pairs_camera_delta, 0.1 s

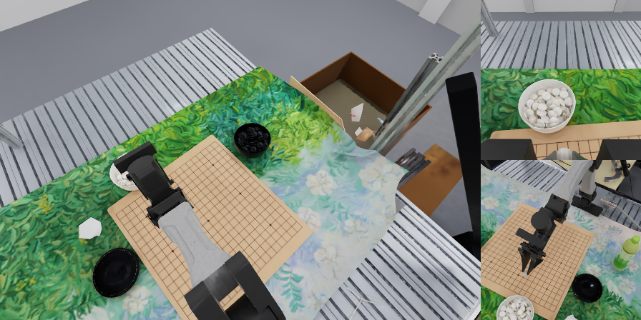R -253 55 741, -53 -34 77, 78 -54 30, 18. Camera 805, 0 -49 -87

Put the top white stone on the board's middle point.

position x=+33 y=+3 z=-19 rotation rx=+3.4 ry=-1.1 rz=+3.9 grip=-2
